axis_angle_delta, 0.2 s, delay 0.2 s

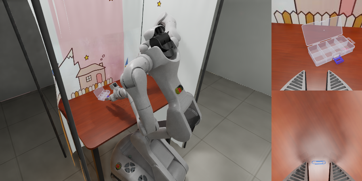R 298 -307 29, 1 0 -100, -73 69 0, 37. L 420 27 68, 78 -10 -62, -12 -99 0, 37. Base. Camera -452 791 923, 50 -66 -56, -80 -60 0

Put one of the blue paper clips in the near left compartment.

right position: -0.3 -0.1 -0.2; rotation: 0.09 0.89 -0.46 0.3; gripper: 3.9
left position: 0.0 0.0 0.0; gripper: 3.8
